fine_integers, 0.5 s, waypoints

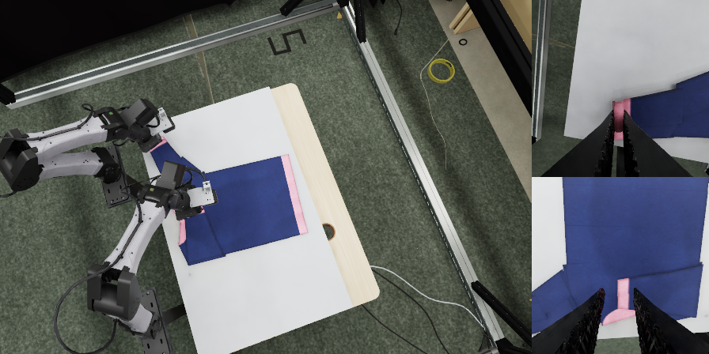R 251 47 79, 34 -3 -94, -9 -100 0, 40. L 183 309 37, 27 5 -96, 22 -98 1, 11. Camera 383 -209 1218, 8 23 -97, 94 -33 0
25144,4675,7857,30783,-1393,5345,3992,18263,30923,3697,-30700,-3360,-4354,1141

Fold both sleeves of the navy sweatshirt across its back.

24914,-2669,12748,30686,-1258,5239,2966,19497,28716,13016,-29875,-2499,-4958,0
